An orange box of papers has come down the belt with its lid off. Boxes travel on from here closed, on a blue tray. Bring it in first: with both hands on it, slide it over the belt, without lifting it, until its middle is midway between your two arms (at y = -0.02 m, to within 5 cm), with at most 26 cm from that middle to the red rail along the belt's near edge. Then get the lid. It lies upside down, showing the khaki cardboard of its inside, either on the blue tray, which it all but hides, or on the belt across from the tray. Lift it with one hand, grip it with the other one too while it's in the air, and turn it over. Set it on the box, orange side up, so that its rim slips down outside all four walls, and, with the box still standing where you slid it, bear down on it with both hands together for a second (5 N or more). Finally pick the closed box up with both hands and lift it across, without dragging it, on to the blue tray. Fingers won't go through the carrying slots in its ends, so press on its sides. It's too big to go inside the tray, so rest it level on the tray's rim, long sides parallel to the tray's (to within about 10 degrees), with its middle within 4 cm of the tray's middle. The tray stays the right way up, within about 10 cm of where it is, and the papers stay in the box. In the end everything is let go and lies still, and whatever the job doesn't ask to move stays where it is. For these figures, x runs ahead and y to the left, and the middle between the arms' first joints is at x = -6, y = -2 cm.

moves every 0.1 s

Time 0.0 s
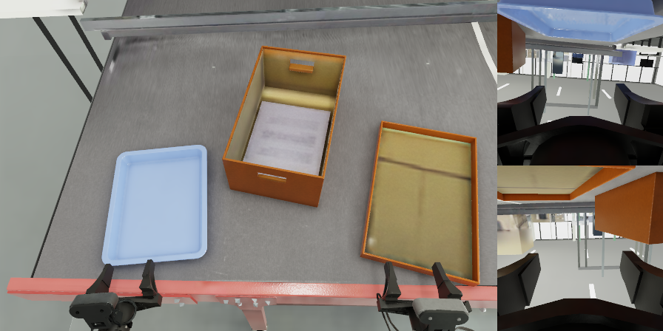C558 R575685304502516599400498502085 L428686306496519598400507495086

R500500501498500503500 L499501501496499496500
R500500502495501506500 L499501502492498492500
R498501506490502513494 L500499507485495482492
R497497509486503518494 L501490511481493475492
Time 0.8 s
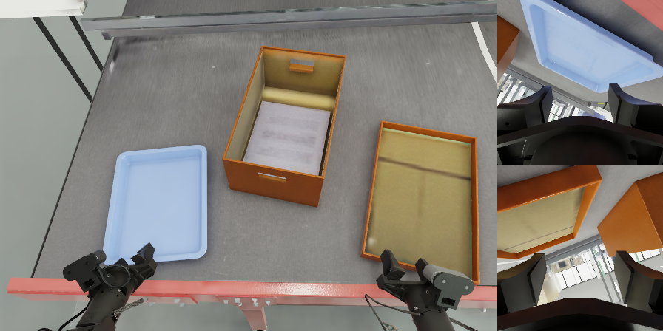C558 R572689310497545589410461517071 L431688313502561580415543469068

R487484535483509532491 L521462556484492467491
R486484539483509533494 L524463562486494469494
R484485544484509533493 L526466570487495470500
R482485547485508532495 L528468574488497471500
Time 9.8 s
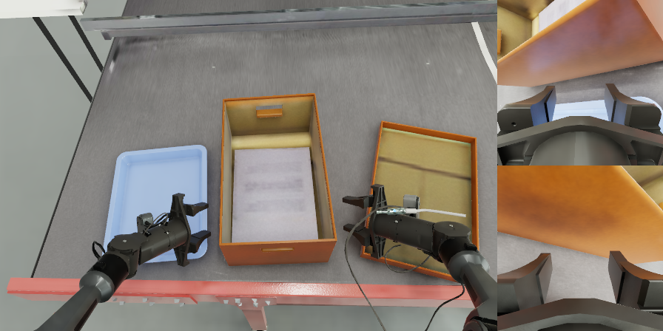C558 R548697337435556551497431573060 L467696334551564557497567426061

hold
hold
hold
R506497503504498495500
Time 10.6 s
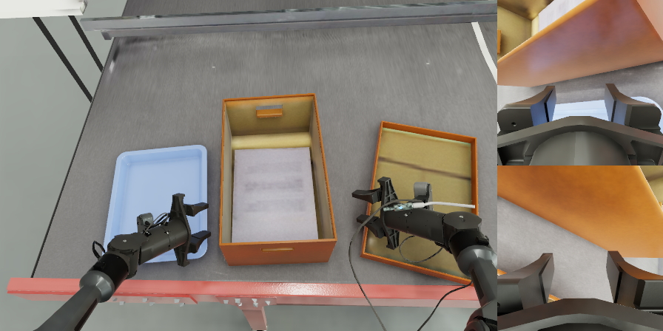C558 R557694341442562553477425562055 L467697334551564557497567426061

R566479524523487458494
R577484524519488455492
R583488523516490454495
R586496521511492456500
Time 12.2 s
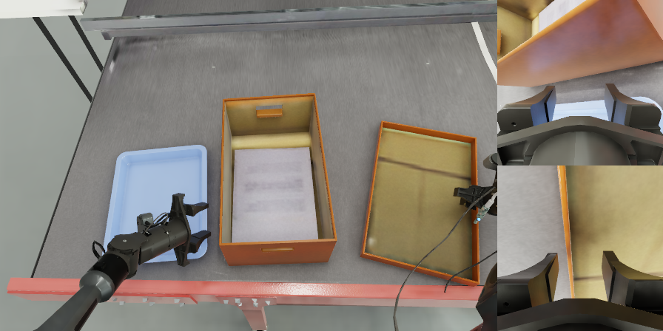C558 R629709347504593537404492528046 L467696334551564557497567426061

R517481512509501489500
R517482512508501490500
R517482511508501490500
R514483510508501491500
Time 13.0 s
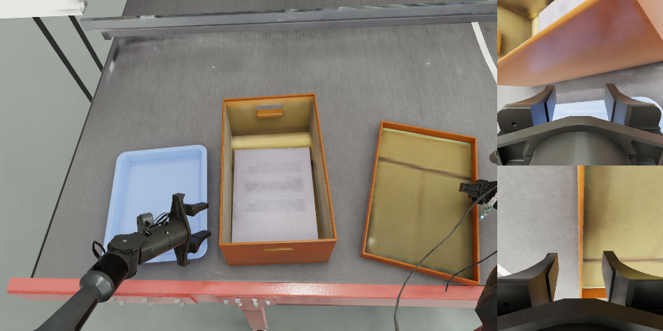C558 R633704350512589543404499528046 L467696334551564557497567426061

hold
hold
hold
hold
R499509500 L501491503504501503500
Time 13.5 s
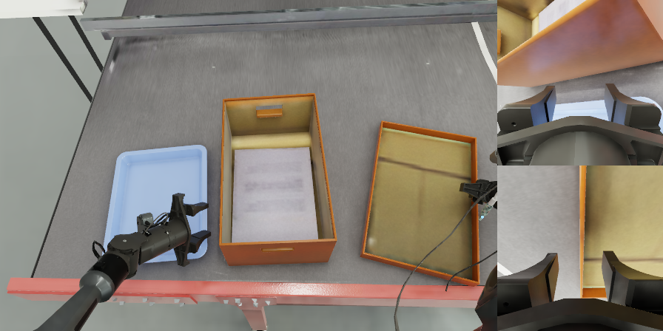C558 R634704350512589544404500528046 L467696335551564557497568426061

R500517500 L501482506509502505500
R500525500 L502463510518504510500
R499531500 L503448512525505514500
R498528501500501502490 L504432512532505517500
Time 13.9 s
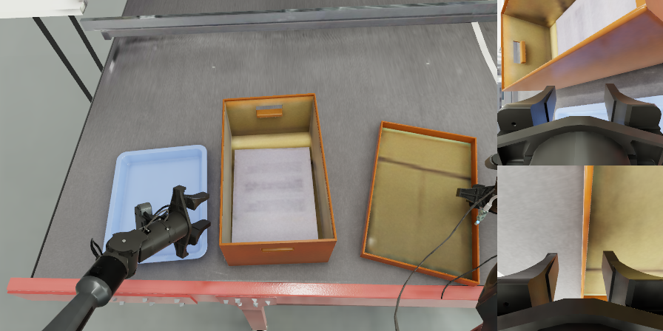C558 R634710349514589544404501527044 L469685338550557565489579440061

R498524501500501502490 L503423510535504519500
R498516501500501502460 L502418505536502518500
R498511501500501502463 L500416502536500517500
R498508500499501502478 L498415497536499515505
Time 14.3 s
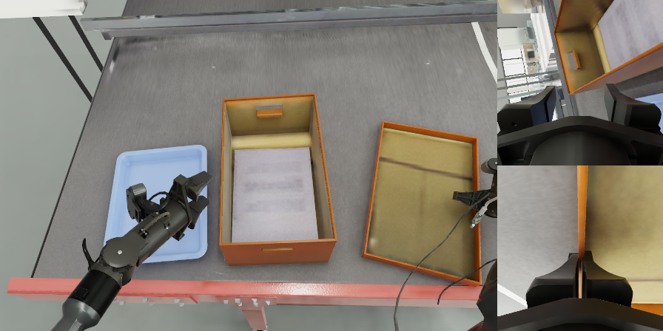C558 R634714350514589544404501528003 L473660338549536579474593473061

R498507500 L496414494536497513505
R498507500 L492414489535495511500
R498506500 L489414486535494510500
R498496500 L486414482534492508500
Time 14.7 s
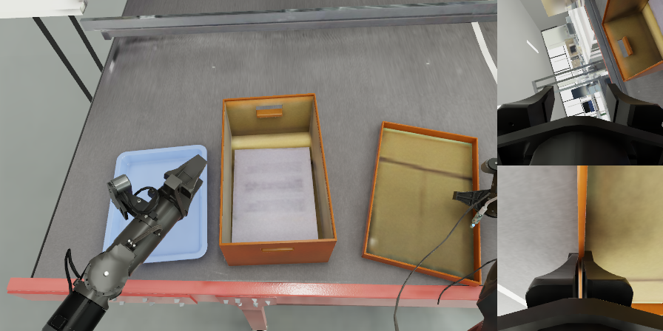C558 R634714350514589544404501528003 L474634334549511586468595507065

R498486500 L484414479534491507500
R498474499500502503498 L481415475533489505505
R499464499501504503498 L478417473532488504505
R498457499506515509498 L474419470531487502505
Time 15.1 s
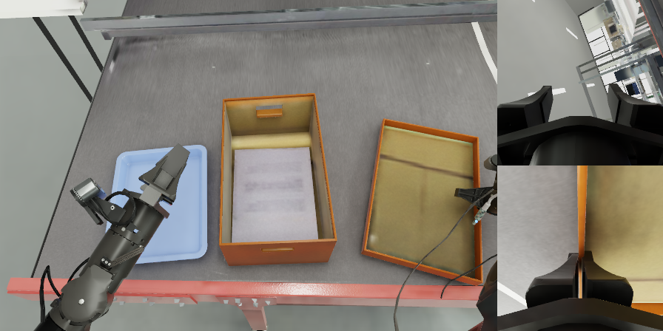C558 R633710349511590543405498530003 L472608325547482587467587536070

R499454499511526514498 L472421469530486500500
R493451501514534520498 L473422469530484499505
R487447504517537524498 L475422470530483499500
R473441508518535527498 L500444485524483503500
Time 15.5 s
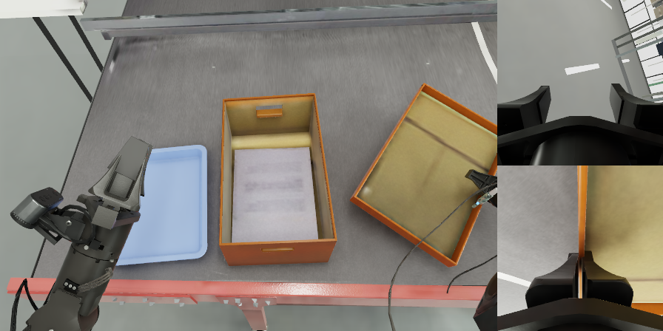C558 R632698349511586549424476560003 L467584314538456581469577556074

R463436512519532529498 L526465499518484508500
R452435513518526528498 L551494511510487514500
R445436514517521527498 L568516518504490518500
R441439511516515525498 L571528515503493520500
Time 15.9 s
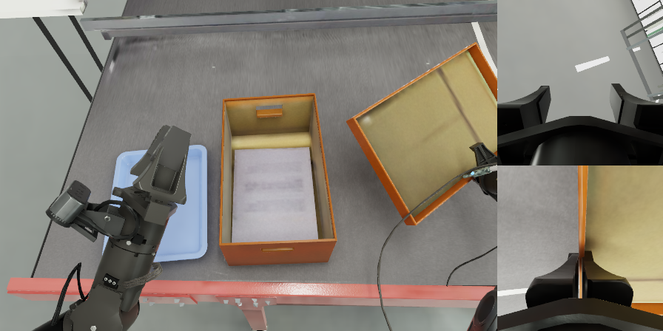C558 R618681353505579561455448572003 L483583316537455581458570558074

R440441508515511524498 L568532512503494520500
R439443505513507522498 L564536508503495519500
R437445502512505522498 L559536505503496518500
R436447498511503521498 L555538502504496518500
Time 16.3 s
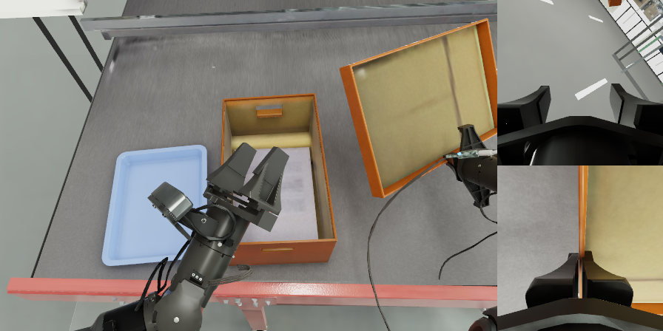C558 R598666355494572569475432569003 L507601319547470583444562555074

R436447495511501520498 L552538500505497518500
R436448490510499520498 L547538498506497517500
R437450487509497520498 L543537497506497516500
R442455485507496518498 L532529496507497514500
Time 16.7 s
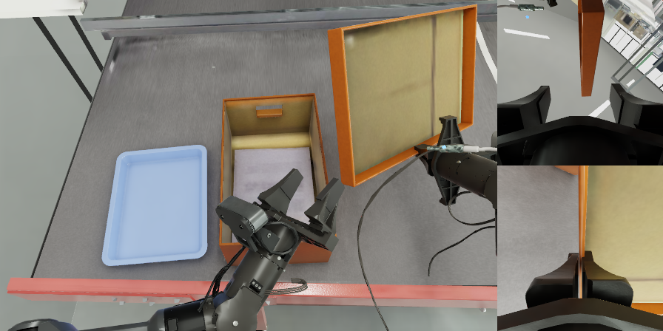C558 R578653352480564574489423563003 L525621318555485582434553554074

R447458484506496516498 L523521495508497511500
R459466487506496513498 L513509496509496508500
R469471491505497510498 L508502496510496506500
R482479497505498506498 L500491497511496503500
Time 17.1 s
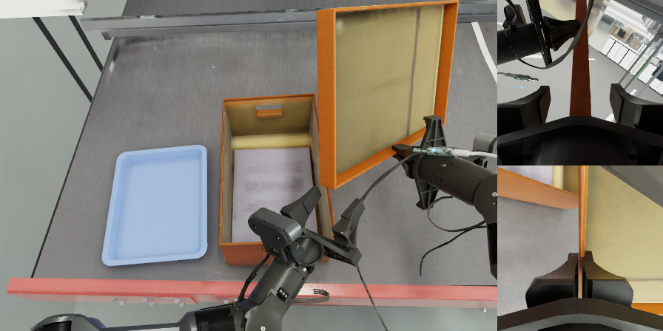C558 R565646347470559575496420560003 L534634317558493581429546554074

R491485501504499504498 L494481498512496500500
R496488504504500503498 L490475498512496499500
R497488504504500502498 L489473498512496498500
R497489504504500502498 L489473498512496498500
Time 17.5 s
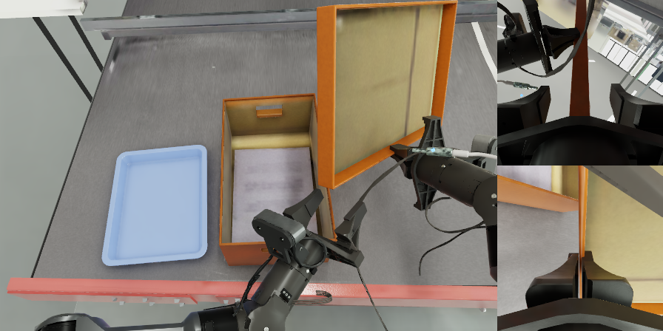C558 R564645347469558575497420560003 L534634317558494582429546554074

R497489505504500502498 L489473498512496498500
R498489505503500502498 L490475498511496499500
R499491504503500501498 L492479498510497499500
R500495504 L494485498507498499500
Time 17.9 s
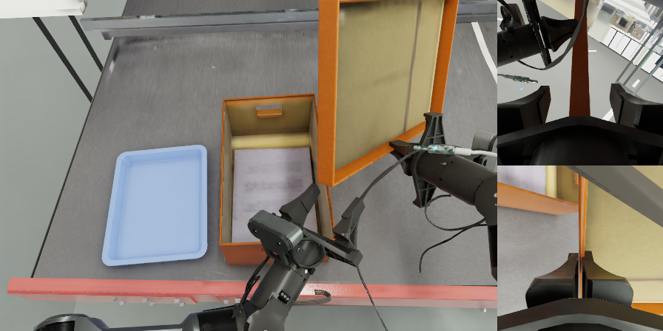C558 R563642347468556577498419558003 L533630317555488583428542555074

R501500503 L497491499504499499500
R501501502 L499497499
R501501502
R501502501
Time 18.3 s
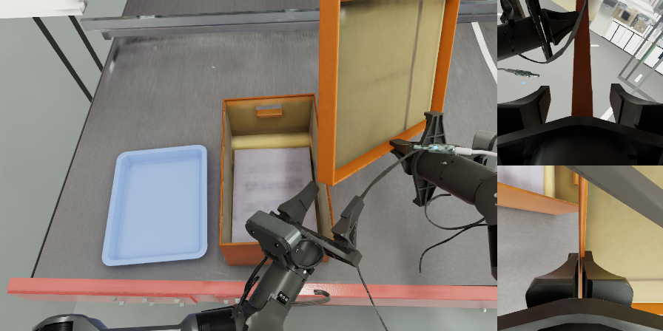C558 R563642348468555577498418558003 L532628317554484582428541556074

hold
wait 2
L503500507
L506498513
L510497521
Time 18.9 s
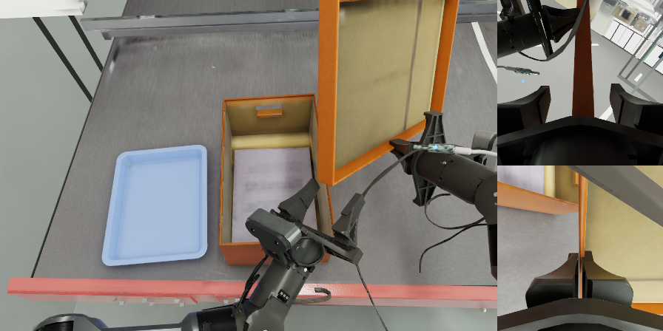C558 R563642348468555577498418558003 L532626318554483583428542555074

L515498526500500502500
L518500527499501502495
L519500526499501502495
L515500520499501502487
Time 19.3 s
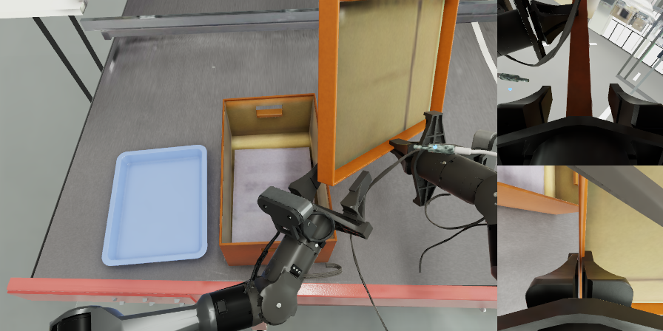C558 R563642348468555577498418558003 L537626327553484583427542555068

L511500514500501502489
L507500508500501502460
L504500505500501501460
L503500503499501501460
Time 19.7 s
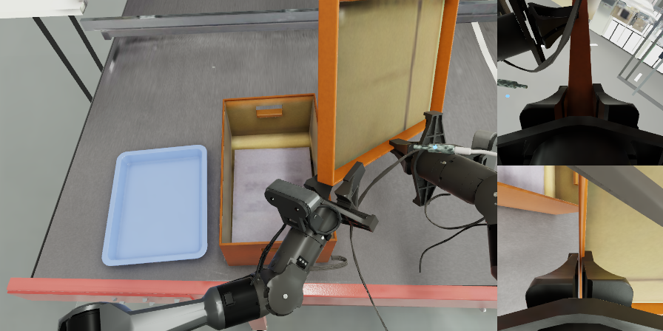C558 R563642348468555577498418558003 L539626329553484583427541555030

L502500502499501501471
L502500502499501501471
L502500502499501501471
L502500502
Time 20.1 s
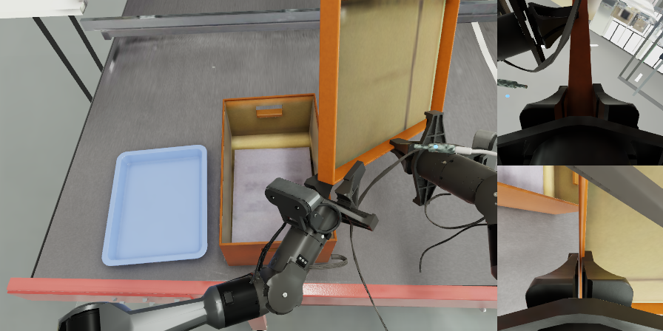C558 R564642348468555577499418558003 L539625329554484583427540555030

L501501502
hold
hold
R498496497504501504498 L500496497504502504490
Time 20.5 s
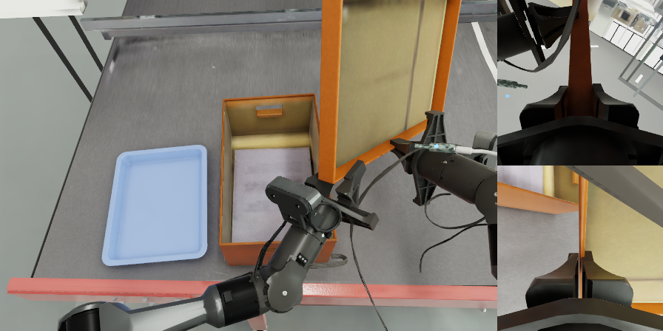C558 R564642348468555577500418558003 L539625329554485582427540556030

R496492494509504508498 L500490493509504509490
R494482489516507515498 L499480488516507516490
R491472486521509520498 L497471483521510521490
R490465485523510523498 L497464481523511523490
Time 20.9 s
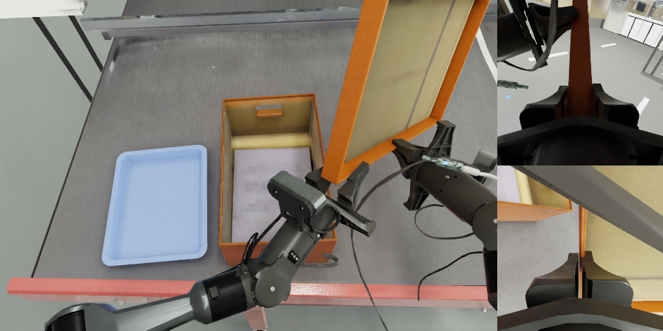C558 R563638346469536588519412543003 L539620326564482574428517567030

R489463486524510523498 L497462481524511523490
R491468489519508519498 L498468485519509519490
R493473492515506514498 L499474488515508515490
R495484495508502507538 L499483492508504508490
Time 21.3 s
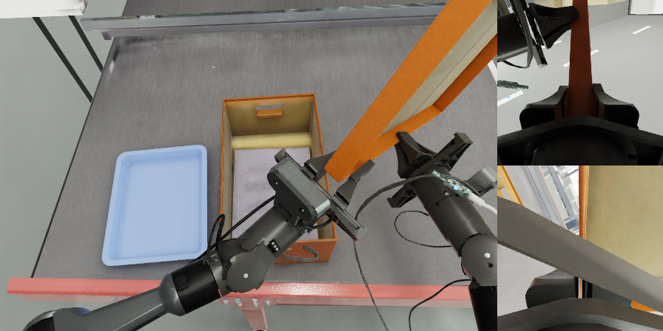C558 R561628343476509597541411519008 L539610322576482562436486575030

R495494497503499502538 L499491495503502502490
R495500497500498500527 L498494498
R495504497499497499507 L494490501499499494490
R497505490498497499500 L493489502499498494490
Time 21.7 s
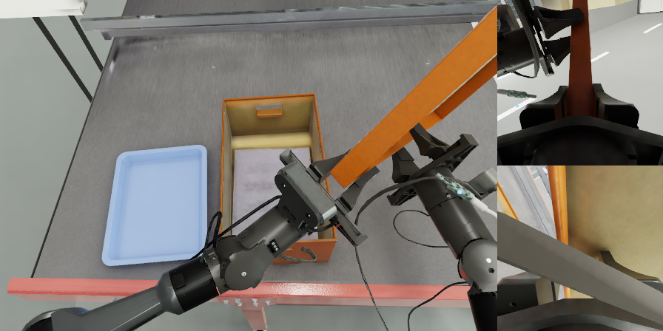C558 R562625342477505597543411514039 L541611321580485559439479577030

R499505482498497499500 L492489502498497493490
R501506474497496499500 L483490507499495494490
R502505470497496498500 L475491513500493496490
R501506473496496498500 L457495521504488501490
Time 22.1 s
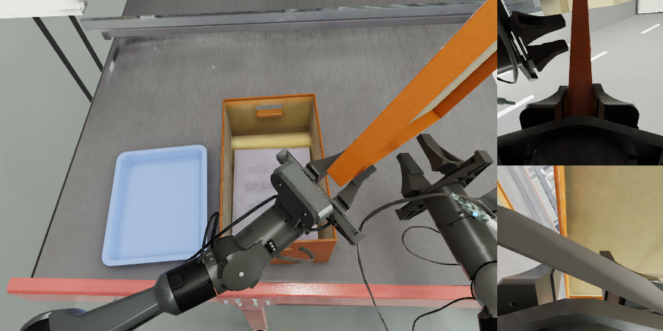C558 R564623334478503597543411512039 L538611322578484560438480576030

R500508477496496498500 L442500527506485505490
R497512488495496499500 L430506527510482511490
R494514496494496499500 L426510525512481515490
R494513501494496500500 L428519518516481523490
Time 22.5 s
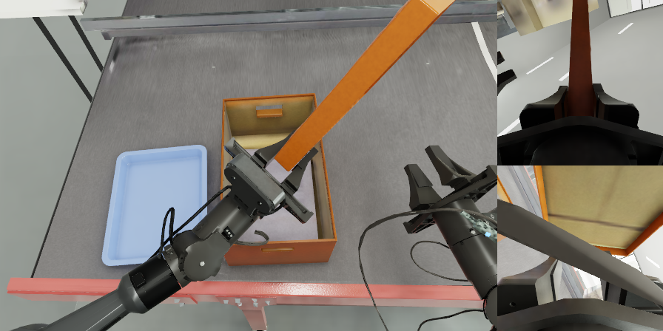C558 R565623329478503597542410512039 L516615332568487572429464560030

R494513503494496501500 L432528514518482529490
R494512503495496500500 L442537508519484536490
R494512503495496500500 L450543503519487540490
R496511503495497500500 L460546499518490542490
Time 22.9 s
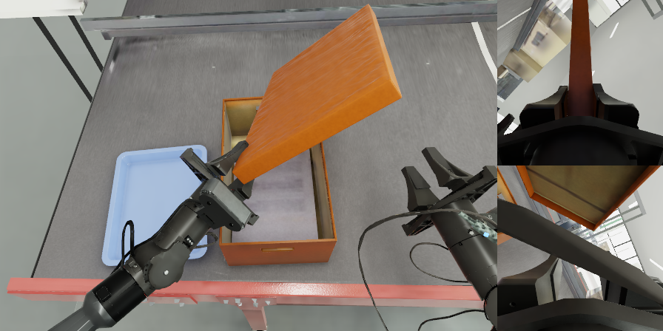C558 R563624328475504597541410515039 L497627335560495580445426537030

R498509503496498501500 L467547498517492542490
R499506503 L473547496517495542490
R500503502 L477547495517497541490
R501501502 L483543494515500537490
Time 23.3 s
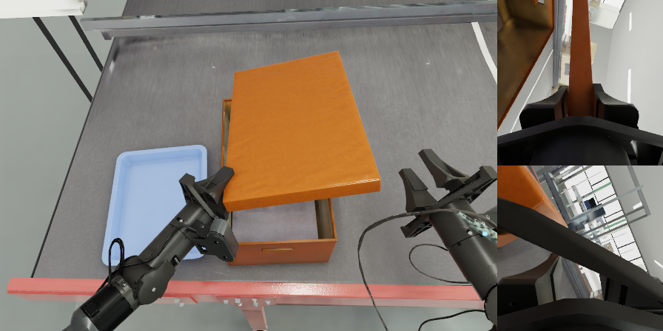C558 R563625328474506596541410517039 L488644333559508581488402519030

R500500501 L487538494513501533490
L491527496510501524490
L493518498508500516490
L495508501505499506490
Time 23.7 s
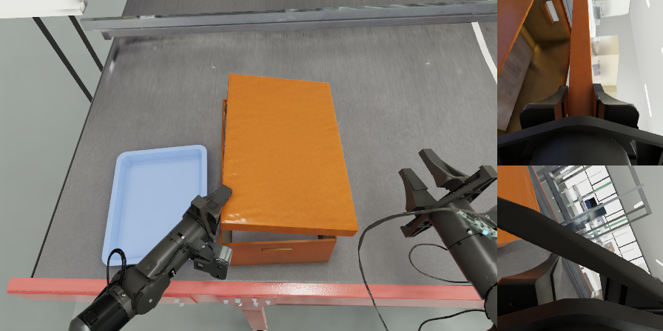C558 R563625329474506596542411517039 L484654330558517579520402507030

L497501503503499500490
L498497505502498496490
L499496505501498495490
L499496505500498494490
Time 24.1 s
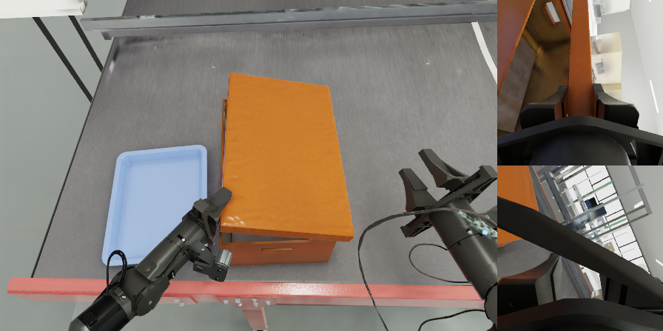C558 R563625329474507596542411517039 L484655330559518579523403504030

L498496505500497494490
L499496505501498494490
L499497504501498496490
L500499503
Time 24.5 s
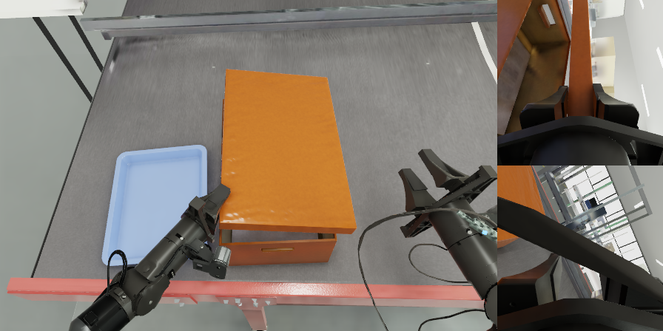C558 R563625329474507596542411517039 L484653330558514581518402504030

L501502501
L500503501
hold
hold
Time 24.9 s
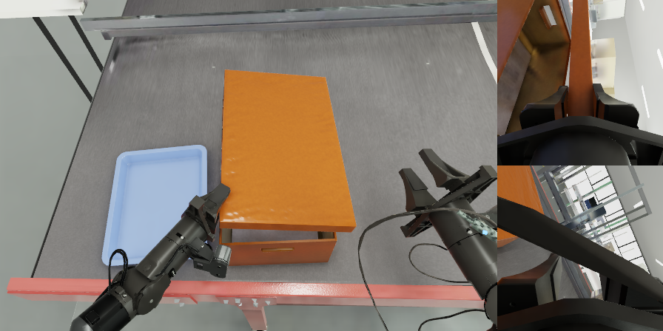C558 R563625329474506596542411517039 L484653331557514581518402505030

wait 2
L498502500
L494504500501500499490
L495511500
L497517500
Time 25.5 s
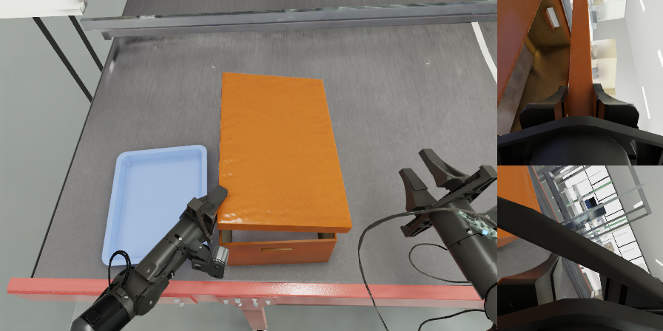C558 R563625329474506596542411517039 L482656331557514581518402505030

L499519500500500499490
L500520501
L499513498
L497507496
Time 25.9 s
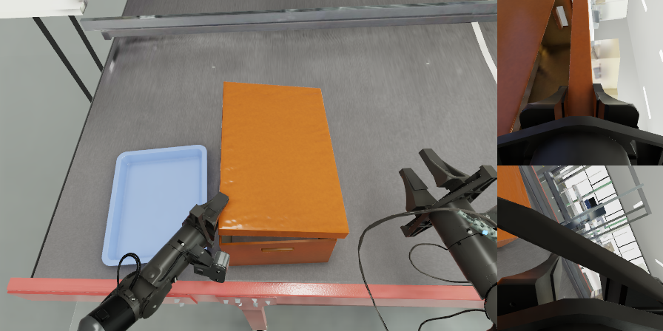C558 R563625329474506596542411517039 L482663331557515581517402506030

L495501493
L494498491
L494503491502500500490
L495508493504500500490
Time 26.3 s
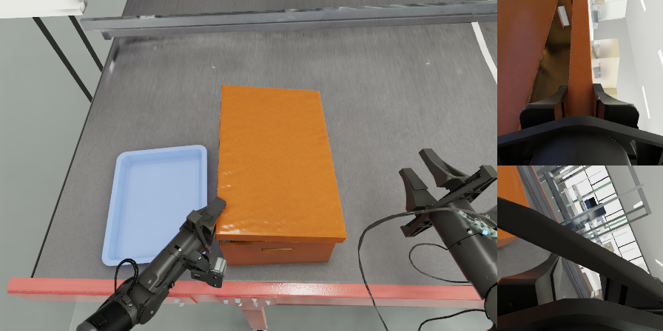C558 R563625329474506596542411517039 L480664329557514581517402505030

L496513495506500501490
L497516496507500502490
L495512499505500502490
L493508500503500501490
